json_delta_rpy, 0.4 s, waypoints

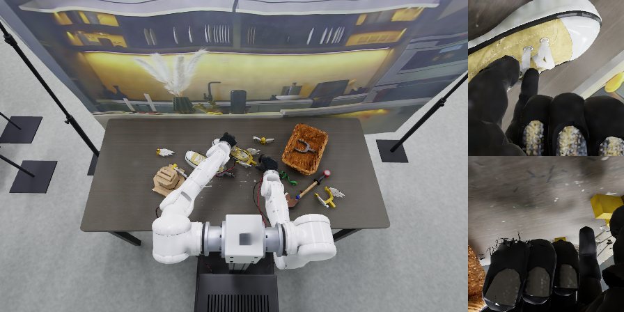R 490 -119 42, 37 66 -65, -86 51 3, 22, tips 5 -140 201, 7 -166 193, 2 -128 109, 15 -127 98, 24 -125 89. L 583 51 59, -1 -9 -100, 99 -10 0, 10, tips -6 151 185, -1 160 180, -18 123 105, -6 123 92, 0 126 80. Camera -151 42 1347, 47 -2 -88, 0 -100 2

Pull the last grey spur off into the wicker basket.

{"right": {"position": {"x": -55.5, "y": -10.1, "z": 21.0}, "rotation": {"roll": 6.0, "pitch": -7.5, "yaw": -2.7}, "grip": 0.34, "thumb": {"thumb_x": -3.5, "thumb_y": 3.0, "thumb_z": 1.5}, "index": {"index_x": -2.0, "index_y": -3.4, "index_z": 1.9}}, "left": {"position": {"x": -18.4, "y": 55.2, "z": 22.5}, "rotation": {"roll": 3.6, "pitch": -3.4, "yaw": -4.8}, "thumb": {"thumb_x": 0.0, "thumb_y": -0.1, "thumb_z": 0.1}, "index": {"index_x": -0.4, "index_y": 0.9, "index_z": 0.6}}}
